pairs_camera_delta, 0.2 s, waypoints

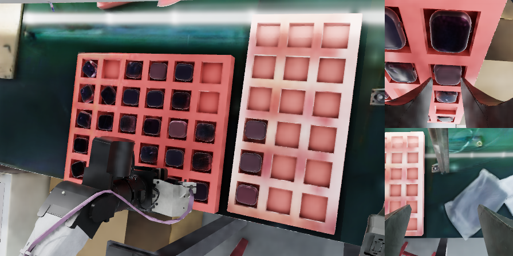R 236 81 347, 33 -78 52, 91 13 -39, 87. L -103 117 787, 40 2 92, -6 100 0, 37. Camera 723, -40 -5 -92

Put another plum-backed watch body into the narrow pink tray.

R: position x=+0 y=+0 z=+0 rotation rx=+0.0 ry=+0.0 rz=+0.0 | L: position x=+3 y=+3 z=+4 rotation rx=-1.6 ry=-0.1 rz=+0.2 grip=-1
